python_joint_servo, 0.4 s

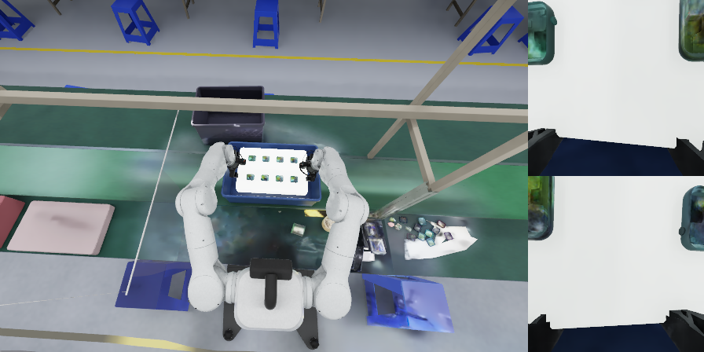R joints 26 -78 -78 -58 82 -5 48, 590 -198 169, 20 18 -96, 98 0 20, 78. L joints -27 -77 76 -57 -78 -2 -48, 594 195 170, 20 -18 -96, -98 0 -20, 78. Camera 37 17 1267, 42 2 -91, 5 -100 0
right.servo_j([0.448, -1.364, -1.355, -1.012, 1.427, -0.081, 0.832])
right.gripper.move(0.078)
left.servo_j([-0.474, -1.349, 1.322, -1.001, -1.367, -0.041, -0.844])
left.gripper.move(0.078)

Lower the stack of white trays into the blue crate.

right.servo_j([0.312, -1.387, -1.330, -0.948, 1.436, -0.114, 0.764])
left.servo_j([-0.331, -1.336, 1.229, -0.948, -1.306, -0.049, -0.783])
left.gripper.move(0.079)
